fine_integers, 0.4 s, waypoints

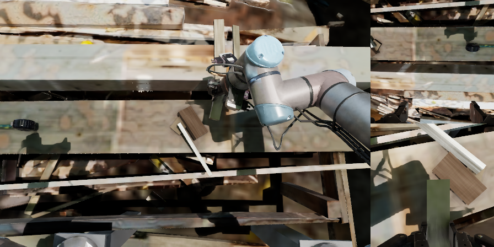R 532 -57 780, -1 21 -98, 23 95 20, 34. L 371 446 1173, 48 -1 -88, -2 100 -2, 88. Camera 261 47 1548, 23 2 -97, 2 -100 -1
53161,-5683,78039,-3482,-30675,-3244,3364,37085,44590,117335,-287,26420,-258,8756

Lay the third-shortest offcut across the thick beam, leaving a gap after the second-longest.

64776,-17414,76772,-1204,-31330,-1382,0,37086,44592,117339,-287,26419,-258,8760
